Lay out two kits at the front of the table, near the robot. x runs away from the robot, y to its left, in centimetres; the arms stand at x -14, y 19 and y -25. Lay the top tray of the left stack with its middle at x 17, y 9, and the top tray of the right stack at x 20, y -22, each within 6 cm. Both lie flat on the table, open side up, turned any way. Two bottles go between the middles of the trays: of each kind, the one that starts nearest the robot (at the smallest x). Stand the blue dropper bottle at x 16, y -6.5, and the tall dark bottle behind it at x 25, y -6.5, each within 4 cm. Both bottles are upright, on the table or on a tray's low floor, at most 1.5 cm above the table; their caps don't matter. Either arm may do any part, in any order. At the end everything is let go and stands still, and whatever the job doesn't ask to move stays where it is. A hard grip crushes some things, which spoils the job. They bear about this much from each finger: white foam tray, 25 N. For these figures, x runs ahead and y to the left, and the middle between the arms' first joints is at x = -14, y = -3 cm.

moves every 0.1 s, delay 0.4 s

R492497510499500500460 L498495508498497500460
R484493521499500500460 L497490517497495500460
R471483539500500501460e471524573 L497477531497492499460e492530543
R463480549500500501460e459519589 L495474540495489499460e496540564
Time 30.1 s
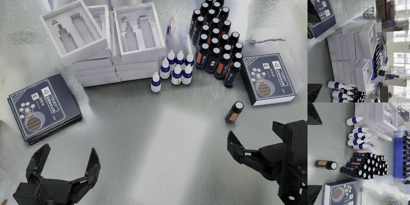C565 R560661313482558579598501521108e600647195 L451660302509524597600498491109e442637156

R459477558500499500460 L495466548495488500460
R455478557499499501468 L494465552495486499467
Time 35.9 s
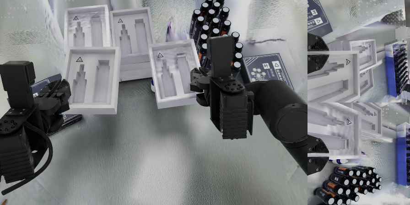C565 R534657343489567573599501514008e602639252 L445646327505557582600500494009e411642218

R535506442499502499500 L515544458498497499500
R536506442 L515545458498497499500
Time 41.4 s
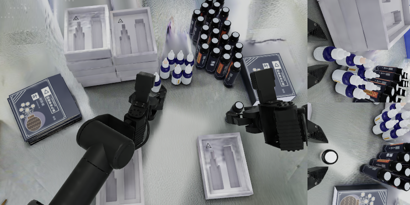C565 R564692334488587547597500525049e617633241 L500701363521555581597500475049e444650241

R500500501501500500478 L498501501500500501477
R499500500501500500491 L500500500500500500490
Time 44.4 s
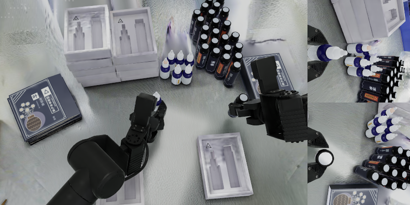C565 R559681333486587547596500528029e617631246 L502693336526554580595501468031e429651225

R441504477500488500490 L514508438499504499490e492498461
R444507478500489500490 L514508442499504499490e495498464
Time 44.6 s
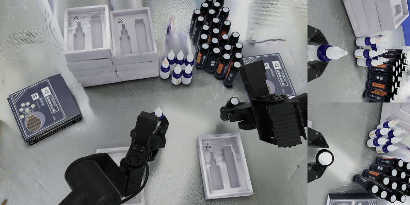C565 R550680329483587546594500535029e615632248 L504694324528554579594501466031e425651218

R451510480500490500490e480508511 L513509449498504499490
R457511483500491500490e483505510 L511509456498503500490
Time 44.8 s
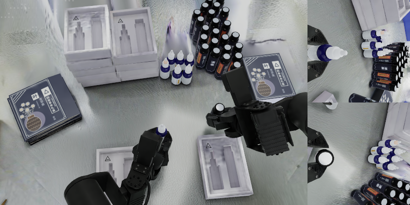C565 R539680324479587544590500543029e611634250 L507694312531554578593501463031e422651210

R469515487500493500490 L508512469
R476519490500494500490 L507517477
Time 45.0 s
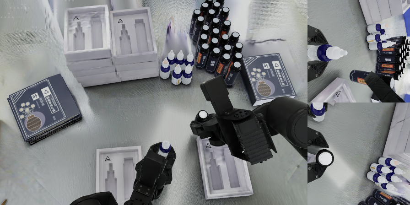C565 R528682319475587543587500550029e606637252 L510695301533553578592501461031e421650204

R487522494499497500490 L502517487
R491524494 L501515492
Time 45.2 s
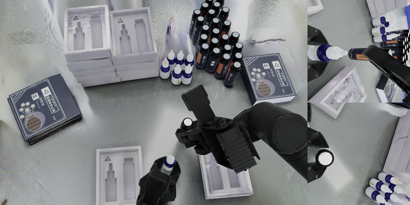C565 R519684315473587541583500555029e602638253 L512697293534554577591501459031e420649199

R497520497 L500508497
R499515496 L500505497
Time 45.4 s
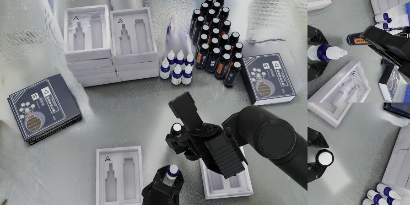C565 R514687314471587541581499559029e600639253 L513699289535554577591500459031e420649197

R500508498 L501503497
R500504499 L501503498
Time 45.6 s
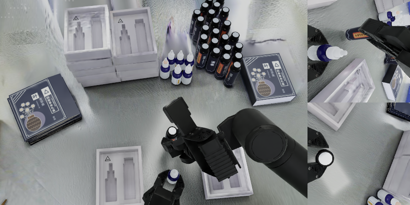C565 R512691313470587540580500560029e599641253 L513701288535554577591500459031e420649196

L501503498
L501502498
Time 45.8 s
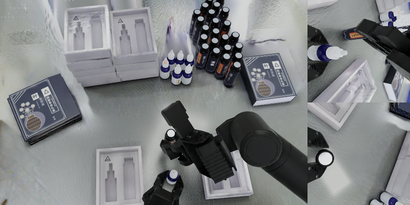C565 R512694312470587540580500560029e598641252 L513702288535554577591500459031e420649196

L501501498
hold
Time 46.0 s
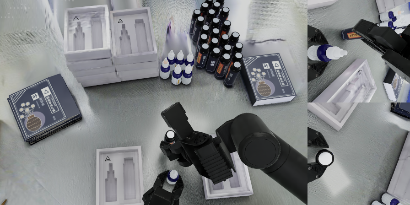C565 R512695312470587539580501560029e598642251 L513702288535554576591500459031e420649196

hold
hold
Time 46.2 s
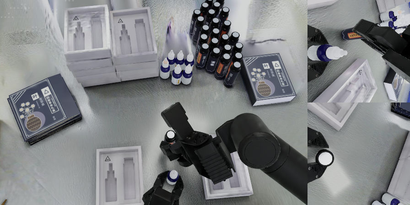C565 R512695312470587539580501560029e598642251 L513702288535555576591500459031e420649196

hold
R501500500500500499519 L500500500500501500518
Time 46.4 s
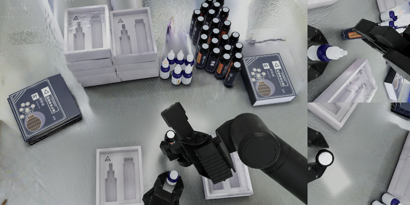C565 R512695312470587539580501560029e598642251 L514703287535555576591500459031e421649196

R501500500500500500519 L500500500500501500518
R500500499500500500516 L499500501500500500515
R501499500501500500507 L499499501500500500506
R504488495 L495493492
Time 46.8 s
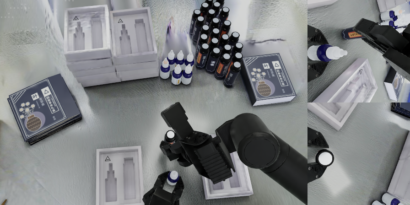C565 R512695312471587539581500559031e598642251 L514703287535555576591500458033e421649196

R508478490 L490486483
R517466489 L486476474
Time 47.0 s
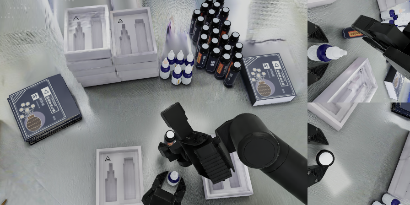C565 R512695312471587539580500560045e598642251 L514703287535555576591500458046e420649196

R524460488 L483468471
R524466493 L486470477
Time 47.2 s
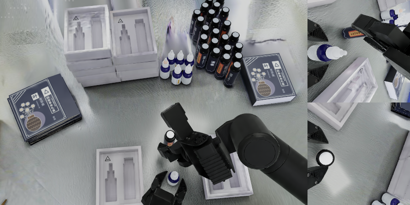C565 R512693311470587539580500560047e599641251 L513701286535554576591500458047e419648195

R519475497e524478505 L490477484
R510486499e516484505 L495488492
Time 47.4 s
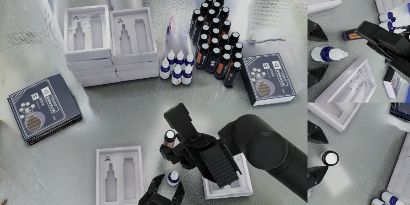C565 R515687308470587539580501560047e602640251 L510697281535555576591500458047e415645193

R504495501 L498497497
R499499499
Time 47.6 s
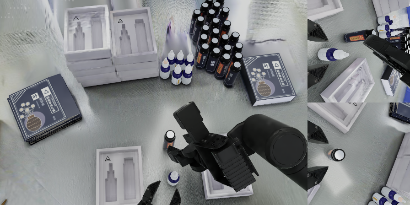C565 R520680306470587539580501560047e607637251 L507691276535555576591500458047e411642191

hold
hold
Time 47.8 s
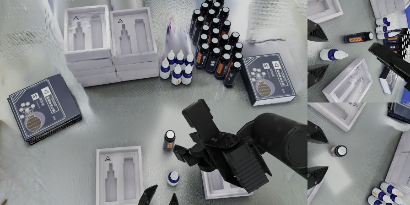C565 R523677306471587540581500559047e610634251 L506688275536554576591500458047e409640190

hold
hold
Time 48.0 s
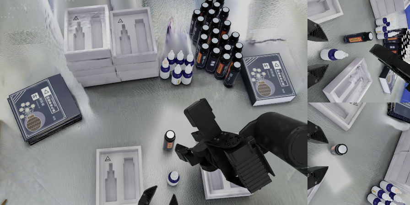C565 R523677306470587540580500560047e611633252 L506688274535555576591500458047e409640189

hold
hold
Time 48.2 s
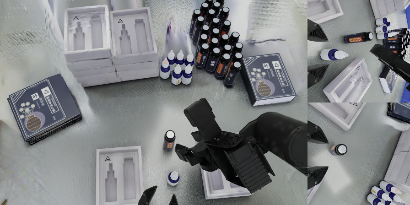C565 R523677306470587540580500560047e611633252 L506688274535555576591500458047e409640189

hold
hold
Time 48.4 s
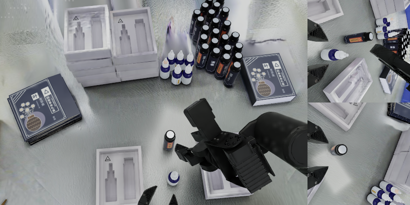C565 R523676306470587540580500560047e611633252 L506688274535555576591500458047e409639189

hold
hold
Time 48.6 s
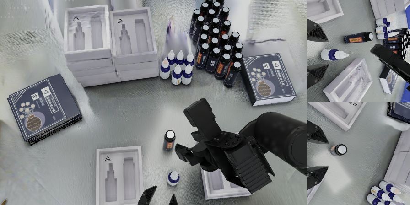C565 R523676306470587540580500560047e611633252 L506688274535555576591500458047e409639189

hold
hold
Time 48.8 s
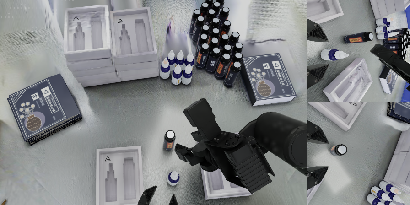C565 R523676306470587540580500560047e611633252 L506688274535555576591500458047e409639189

hold
hold
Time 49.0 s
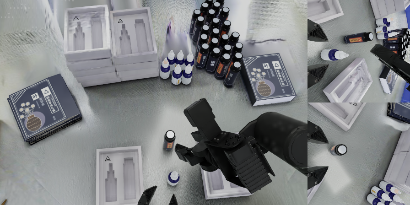C565 R523676306470587540580500560047e611633252 L506688274535555576591500458047e409639189

done
